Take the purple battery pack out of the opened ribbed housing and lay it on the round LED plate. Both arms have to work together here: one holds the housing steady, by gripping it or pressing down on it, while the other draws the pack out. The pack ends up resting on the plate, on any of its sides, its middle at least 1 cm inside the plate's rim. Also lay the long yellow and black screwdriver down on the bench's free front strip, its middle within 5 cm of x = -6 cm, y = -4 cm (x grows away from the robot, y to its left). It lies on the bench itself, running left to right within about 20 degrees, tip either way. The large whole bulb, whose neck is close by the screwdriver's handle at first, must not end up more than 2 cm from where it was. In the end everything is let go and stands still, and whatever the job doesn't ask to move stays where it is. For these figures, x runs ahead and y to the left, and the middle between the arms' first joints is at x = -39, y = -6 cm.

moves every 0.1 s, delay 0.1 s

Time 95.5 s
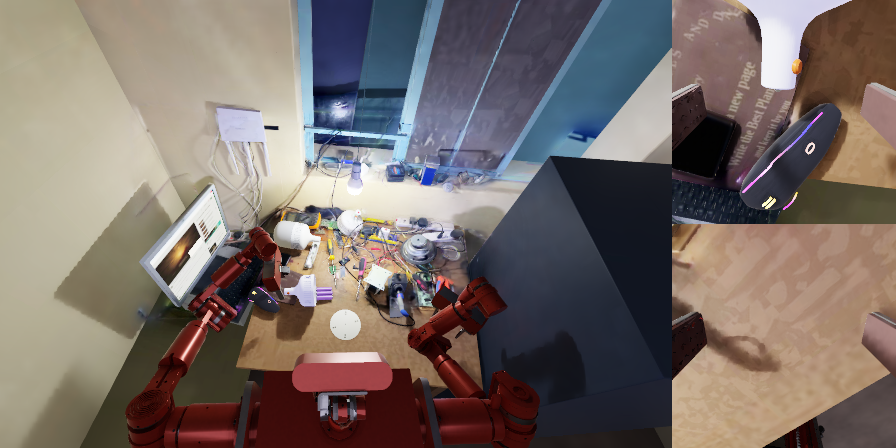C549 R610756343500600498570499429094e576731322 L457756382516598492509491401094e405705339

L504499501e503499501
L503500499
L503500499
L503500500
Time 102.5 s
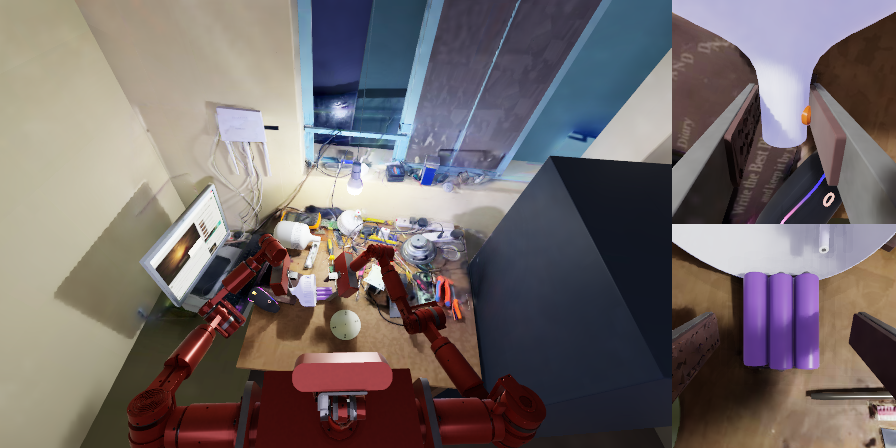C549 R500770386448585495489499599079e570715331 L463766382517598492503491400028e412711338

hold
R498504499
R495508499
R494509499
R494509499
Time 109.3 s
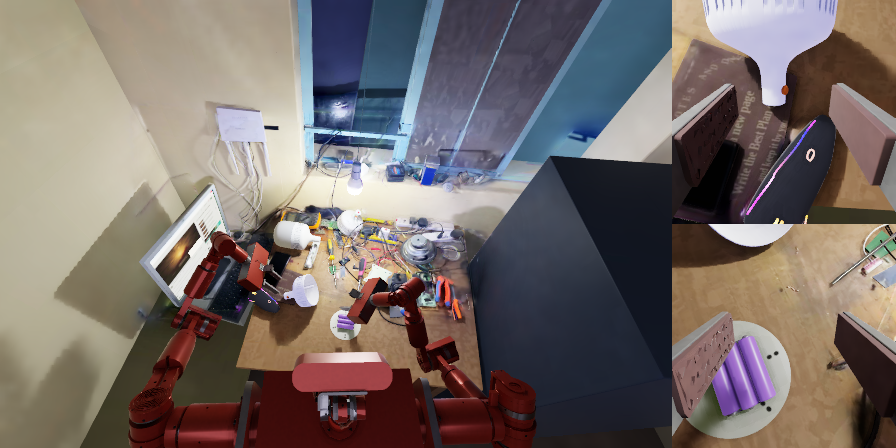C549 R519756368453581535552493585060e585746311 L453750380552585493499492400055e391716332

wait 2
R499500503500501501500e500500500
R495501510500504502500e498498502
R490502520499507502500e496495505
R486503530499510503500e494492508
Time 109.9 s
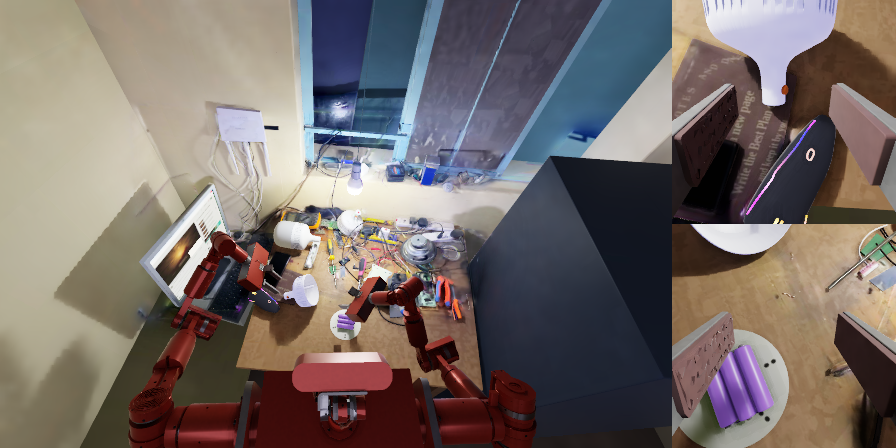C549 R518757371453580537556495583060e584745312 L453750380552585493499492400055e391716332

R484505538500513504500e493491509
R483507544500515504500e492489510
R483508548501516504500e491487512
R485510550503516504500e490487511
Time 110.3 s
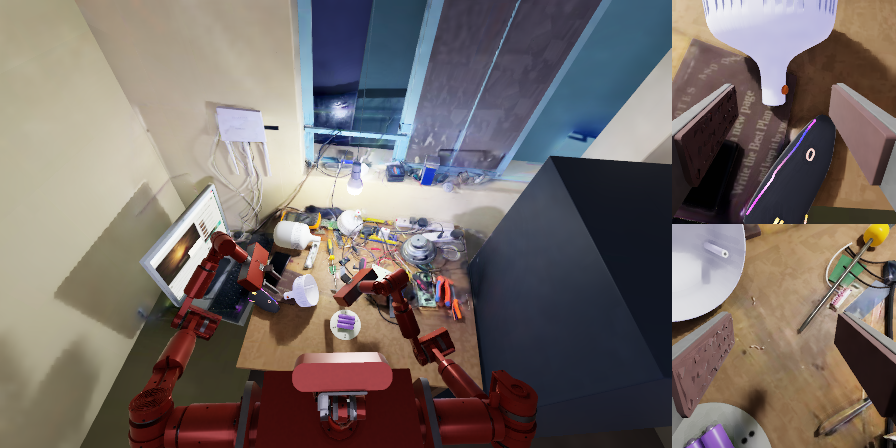C549 R510759388457578545572500569060e581741316 L453750380552585493499492400055e391716332

R487511551504516504500e490486511
R490511551505516504500e489484512
R493509550506515503500e489483511
R496508547507514503500e489483511
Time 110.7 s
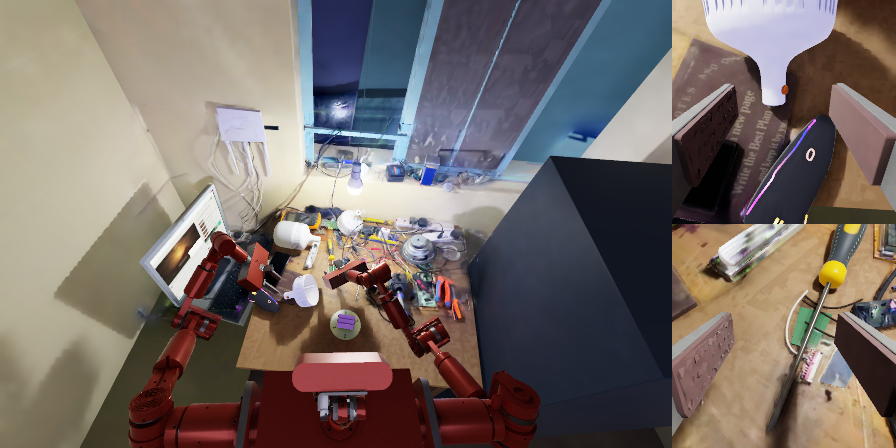C549 R505764408464573558586501552060e577736320 L453750380552585493499492400055e391716332

R498506543508512503500e490484509
R501505538508510502500e490485508
R503503533508508502500e492486507
R503502527507506501500e493488506
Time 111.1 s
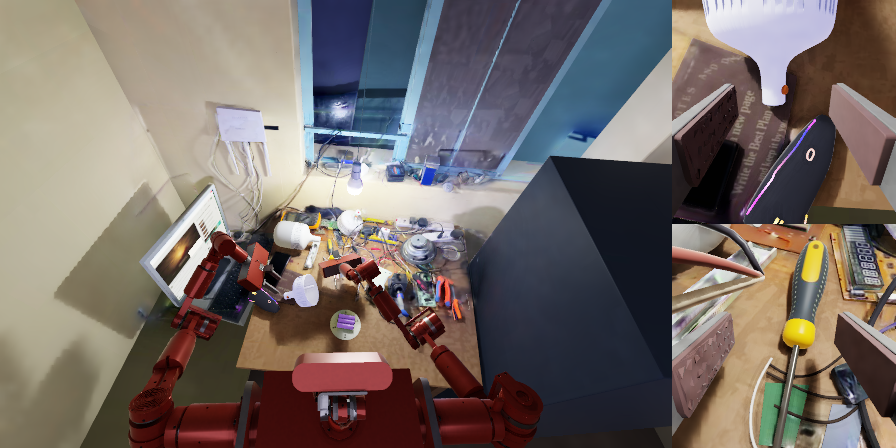C549 R504768429474564573594501533060e572728325 L453750380552585493499492400055e391716332

R503501521506504501500e494490504
R502499515505502501500e496494503
R502500508e498496502
R500499503e499498501
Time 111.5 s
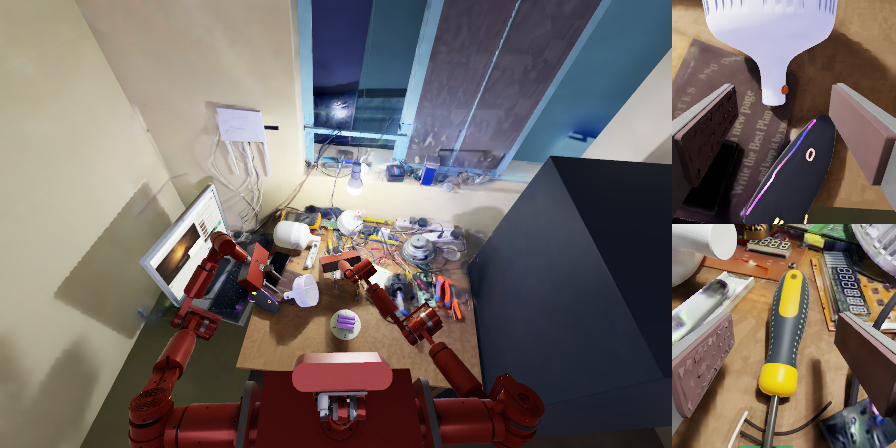C549 R505768437477557579596501528060e570725326 L453750380552585493499492400055e391716332

hold
hold
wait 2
R499505501500502500500
R499510501
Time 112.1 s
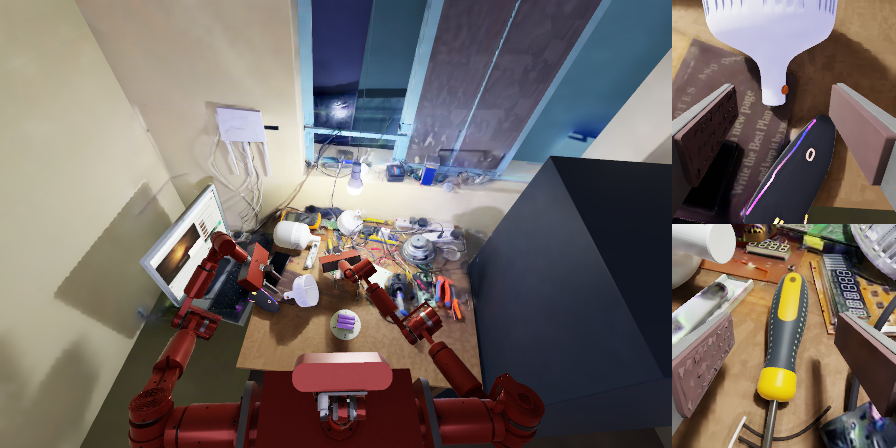C549 R505769437478557579596501527060e569724326 L453750380552585493499492400055e391716332

R498510502
R499510504
R499508503
R499507503
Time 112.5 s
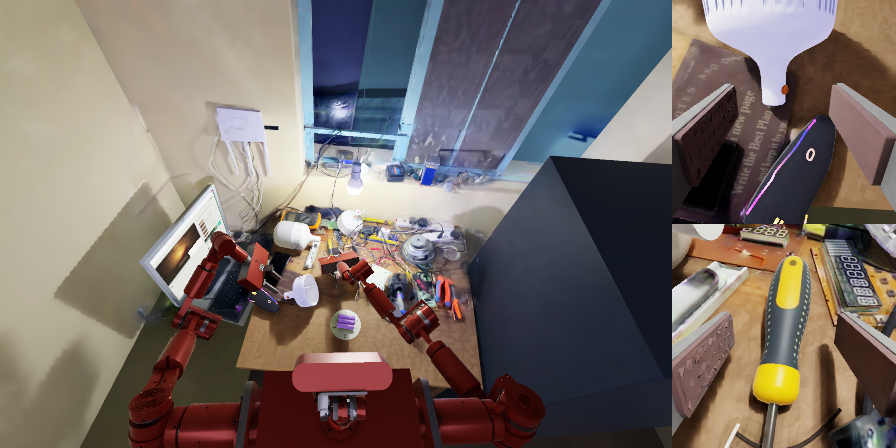C549 R505773438479557579597500526060e566721327 L453750380552585493499492400055e391716332

R500505502
R499502501
R500501501500500500460
R500500500500500500460
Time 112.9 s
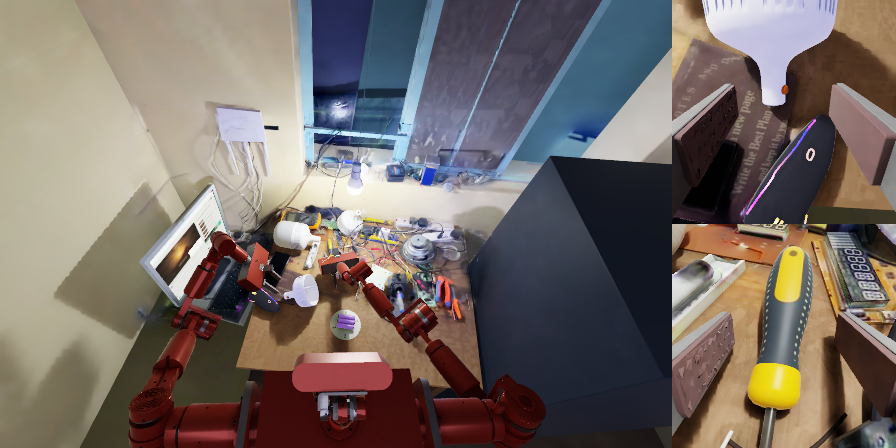C549 R505775439479557579597500526052e565720327 L453750380552585493499492400055e391716332

R499500500500500500460
R500500500500500500472
R500500500500500500473
R500500500500500500473
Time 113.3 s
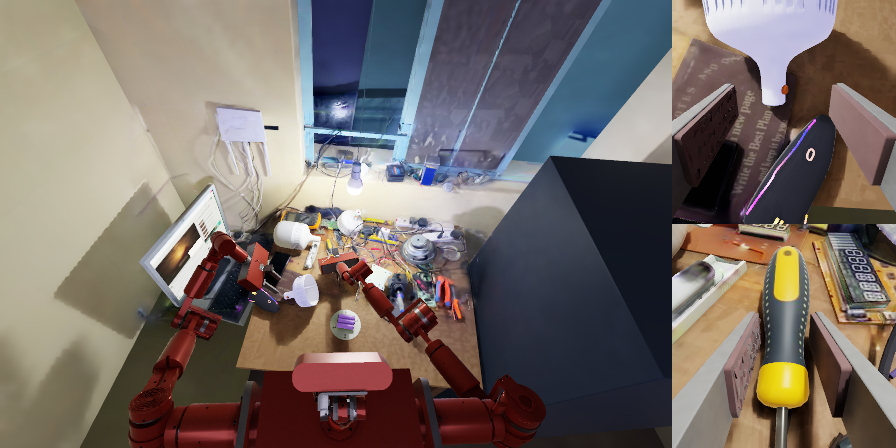C549 R505775439479557579597500526029e565720327 L453750380552585493499492400055e391716332

R502493496
R504488491
R509482481500499500490
R511476473500497500490
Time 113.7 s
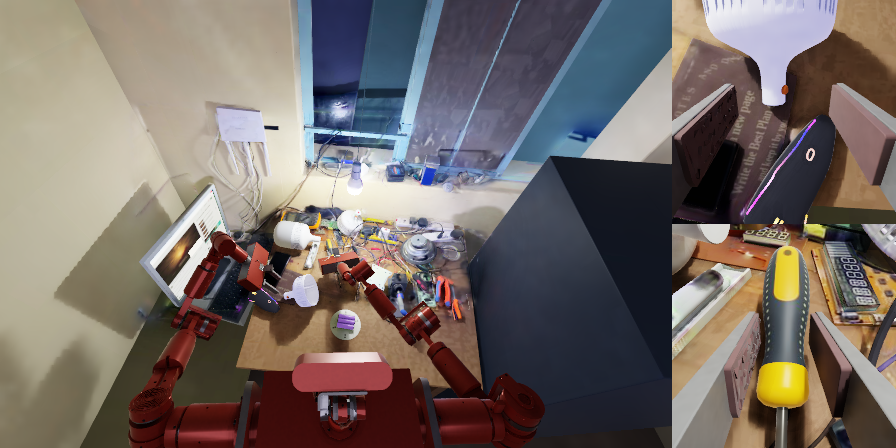C549 R505770436478557579596501527029e569725325 L453750380552585493499492400055e391716332

R513475464499494500490
R512473458499490500490e528531482
R513473456499489500490e528525485
R513473455500489500490
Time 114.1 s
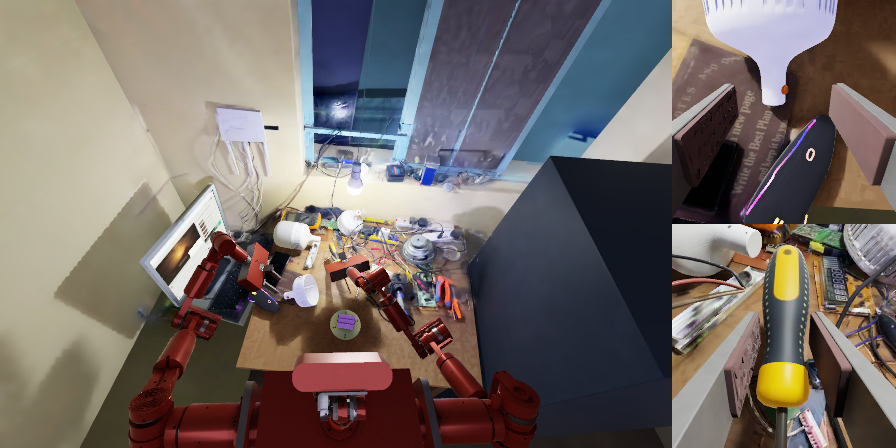C549 R510758420469557576593500538029e581738320 L453750380552585493499492400055e391716332

R512472455500488500490
R512471455499488500490
R510478466500491500490
R507485476500494500490
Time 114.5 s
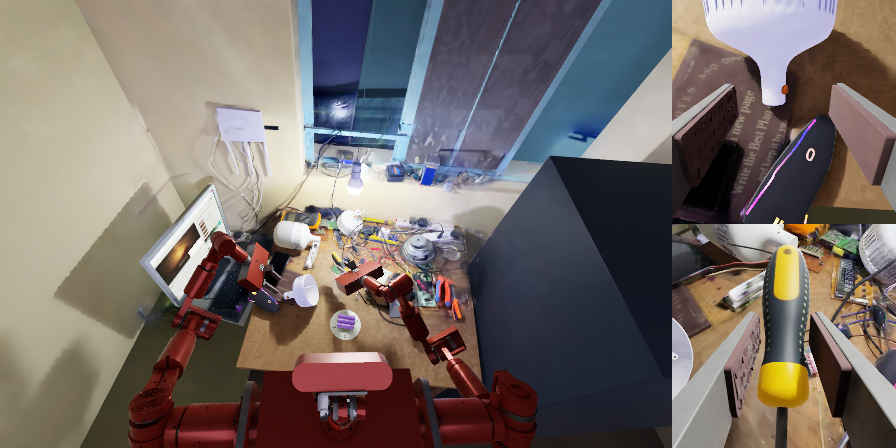C549 R515745401456557569584500553029e592744317 L453750380552585493499492400055e391716332

R503493487
R501498497
hold
hold
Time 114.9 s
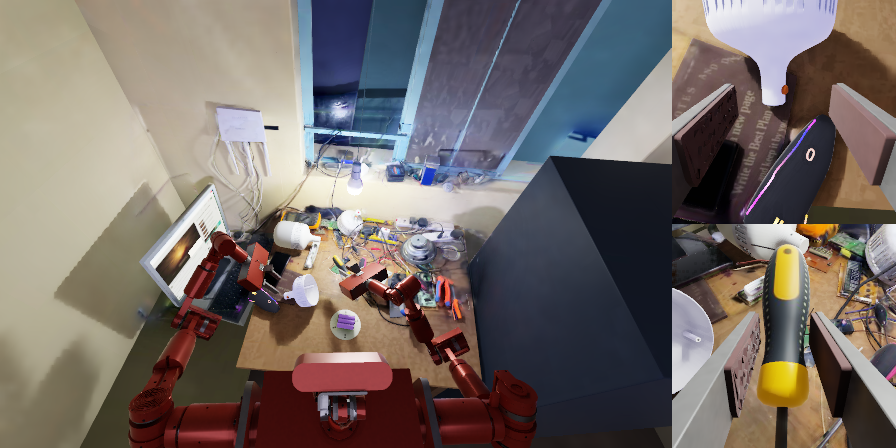C549 R517743396453557567582501557029e594745316 L453750380552585493499492400055e391716332

hold
R498503496e500503496
R494512485500496500490e498511486
R489524470499492499490e497520472
R486531456499491499490e495525460
R484532446499490500490e494527449
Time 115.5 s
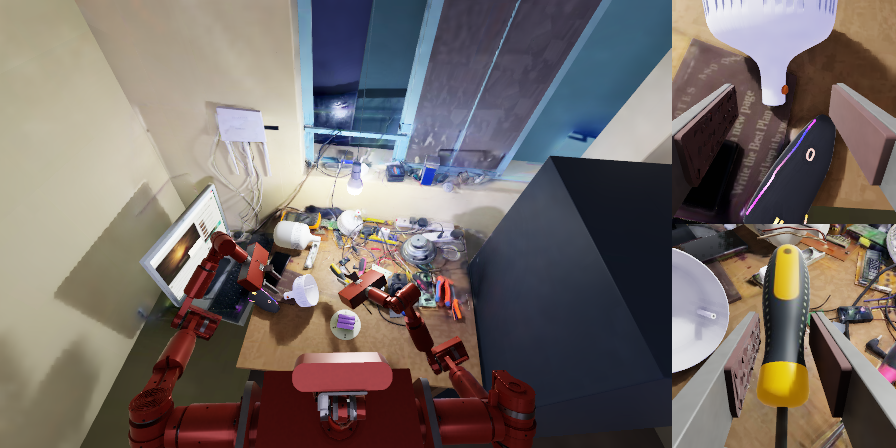C549 R514750387449558564578499563029e593750308 L453750380552585493499492400055e391716332

R485530440499489500490e493525442
R486526438499490500490e493521438
R489520440499491501490e493515437
R492514445500492502490e494510440
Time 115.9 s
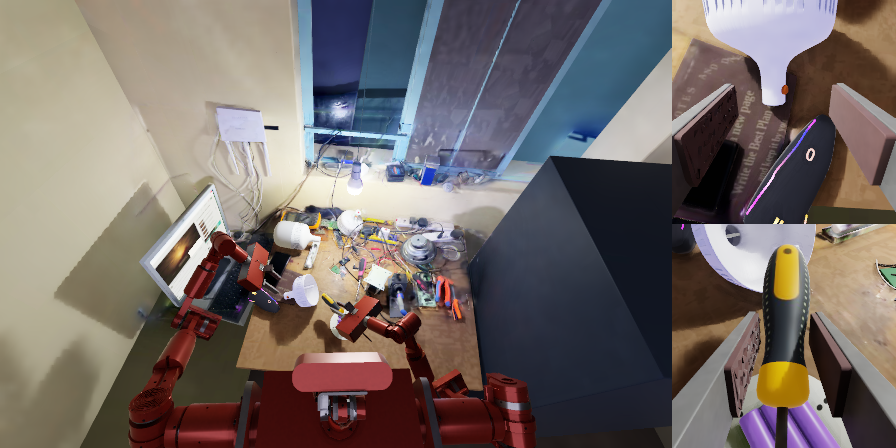C549 R508761361440558554567499575029e591760284 L453750380552585493499492400055e391716332

R495509454500495501490e496505448
R497505466500497501490e496501462
R498502480e497500477
R500501493e498500492
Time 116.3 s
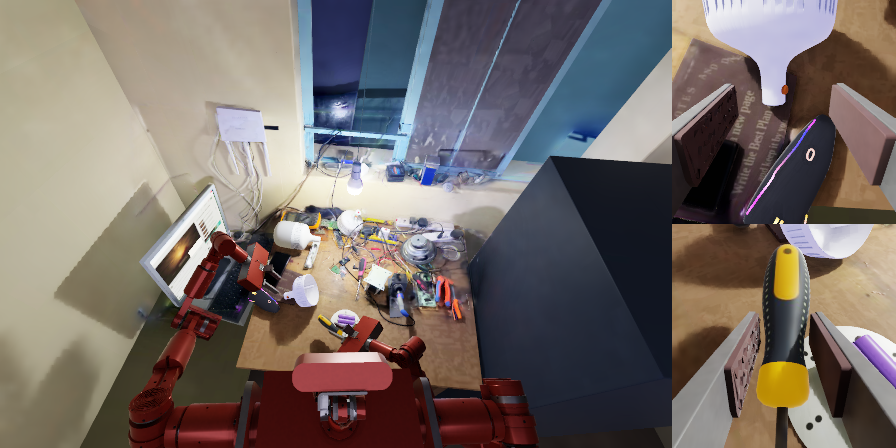C549 R506765344435557550561500579029e590762264 L453750380552585493499492400055e391716332

hold
hold
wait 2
R495503500500494500490
R490505499500489500490
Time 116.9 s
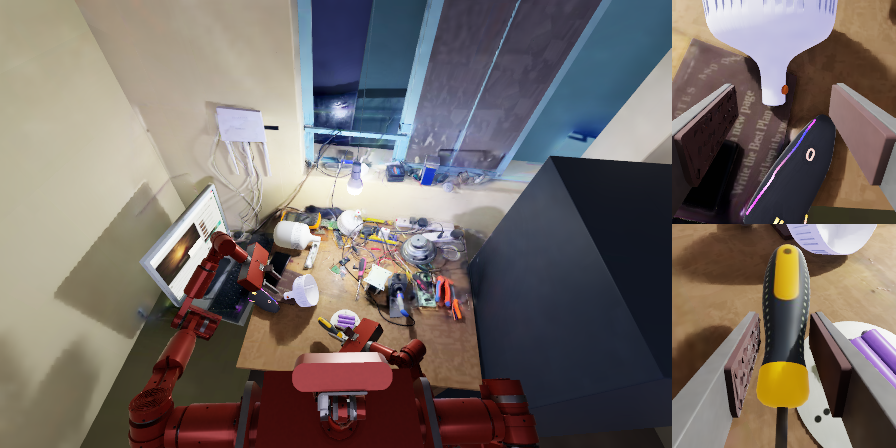C549 R506765343434557549559500581029e590762263 L453750380552585493499492400055e391716332

R490505500500489500490
R490505500500489500490
R490506499500489500490
R490506500500489500490
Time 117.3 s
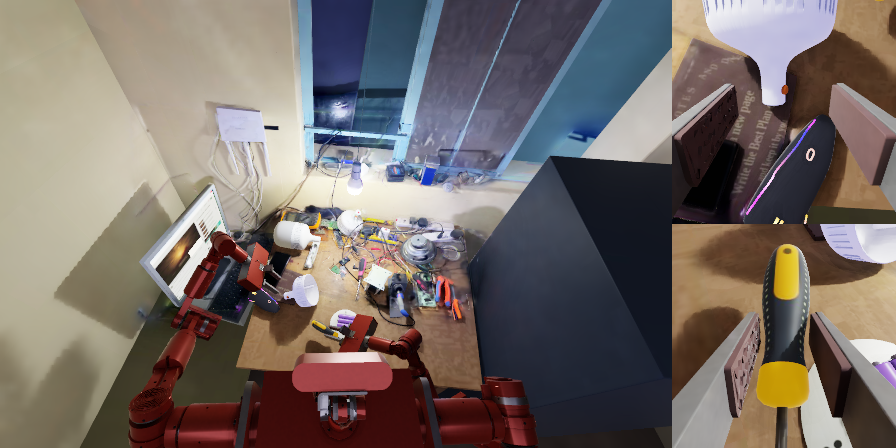C549 R502767342427557538547500588029e593762270 L453750380552585493499492400055e391716332

R489505500500489500490
R489505500500489500490
R490506499500489500490
R490506499500489500490
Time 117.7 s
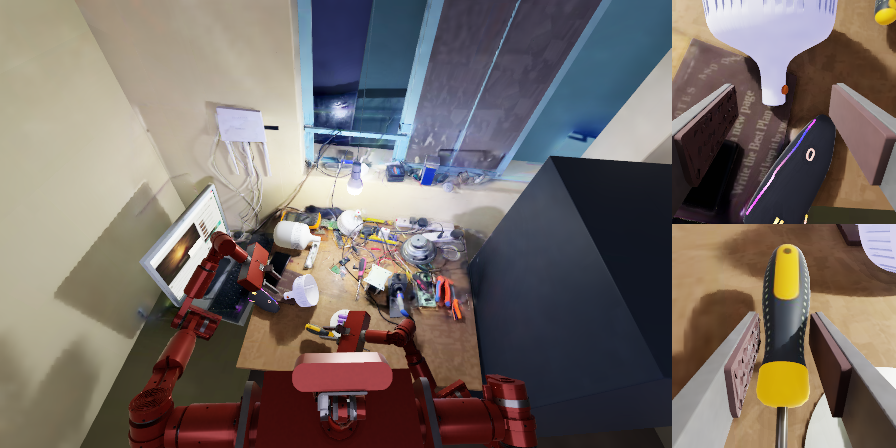C549 R496770342421557524529500596029e594761280 L453750380552585493499492400055e391716332

R490506499499488500490
R490505500499488500490
R490505501500494500490
R490506500
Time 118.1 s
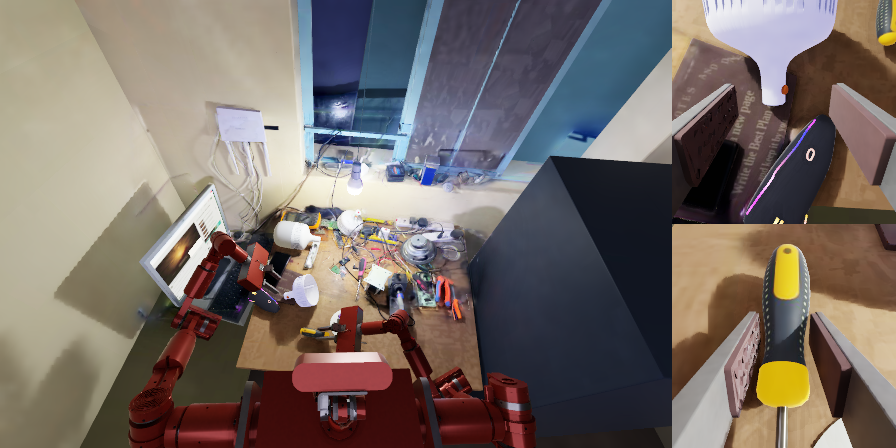C549 R492773342419557510513500599029e594759288 L453750380552585493499492400055e391716332

R492506499
R494505500
R495503500
R496502500
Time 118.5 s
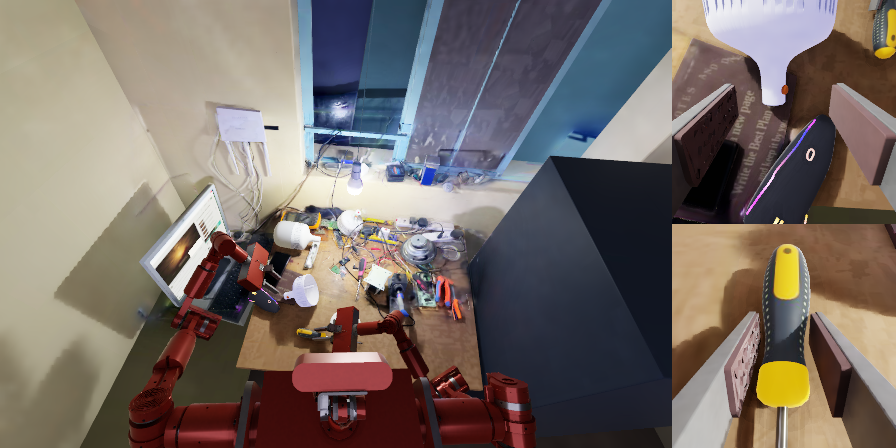C549 R489775342419557510512500599029e592759288 L453750380552585493499492400055e391716332

R498501500500500500524
R500500499500500500524
R500500500500500500517
R500501500
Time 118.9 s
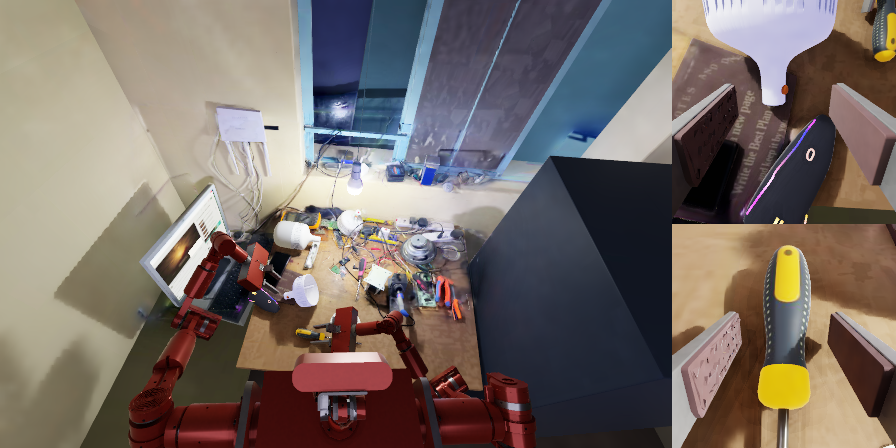C549 R488775342419557510512500599052e591759288 L453750380552585493499492400055e391716332

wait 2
R503490500
R507481499
R516471498
R525463497
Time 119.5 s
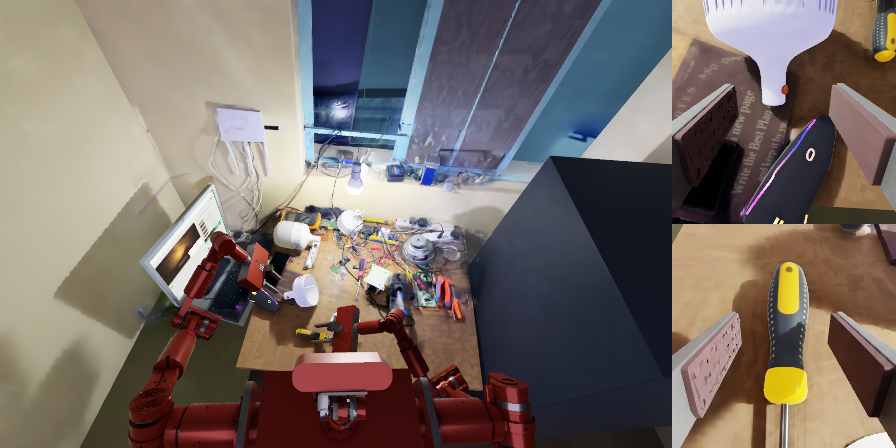C549 R490769341418557510512500599052e592759290 L453750380552585493499492400055e391716332

R531463496
R534464496
R526473497
R518482498
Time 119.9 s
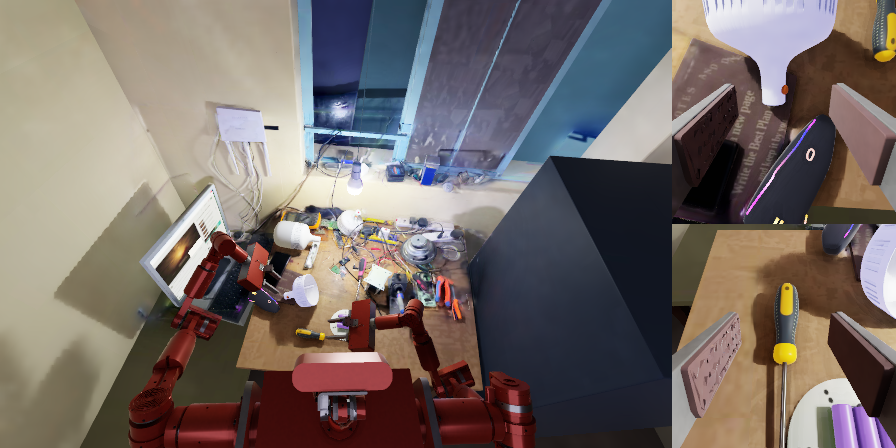C549 R503754340418557510512500599052e597757295 L453750380552585493499492400055e391716332

R509491499
R502498501
hold
hold
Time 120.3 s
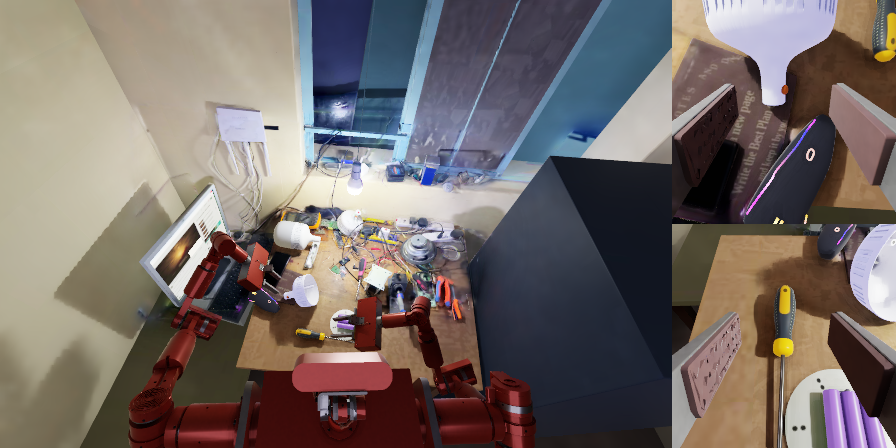C549 R507750339418557510512499599052e598756297 L453750380552585493499492400055e391716332

hold
hold
hold
hold
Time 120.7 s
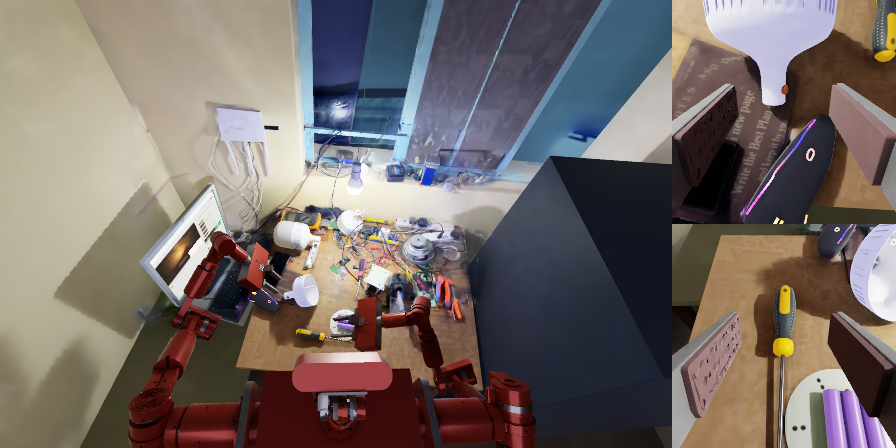C549 R507750339418557510512499599052e598756297 L453750380552585493499492400055e391716332

hold
hold
hold
hold
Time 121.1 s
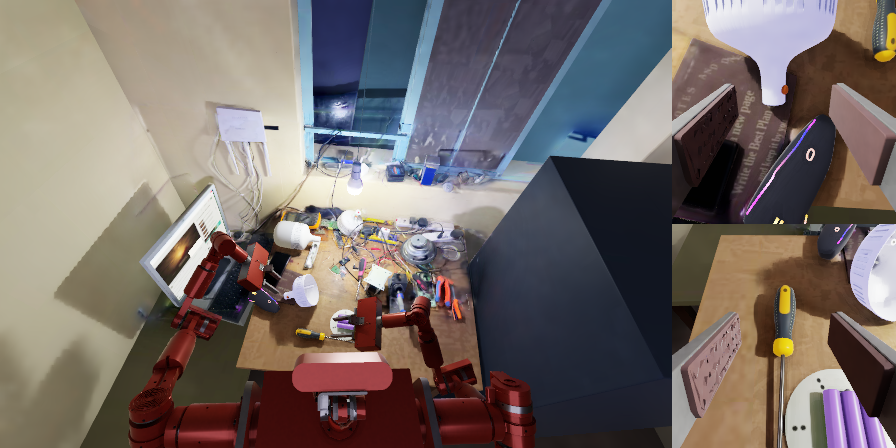C549 R507750339418557510512499599052e598756297 L453750380552585493499492400055e391716332

hold
hold
hold
hold
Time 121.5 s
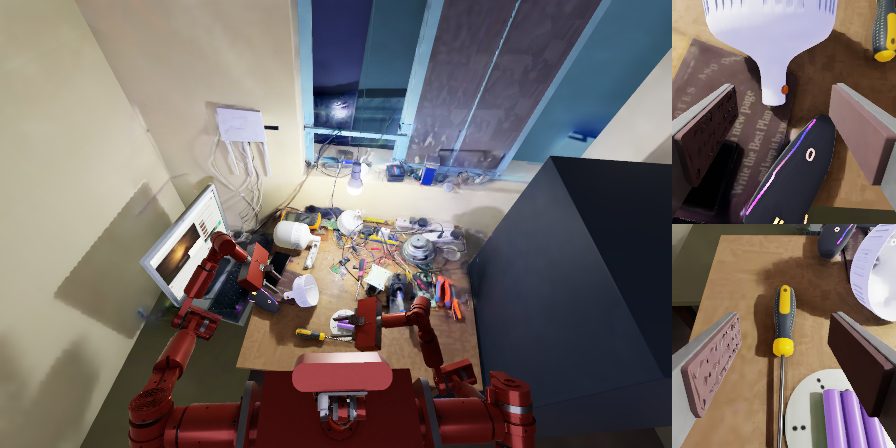C549 R507750339418557510512499599052e598756297 L453750380552585493499492400055e391716332

done
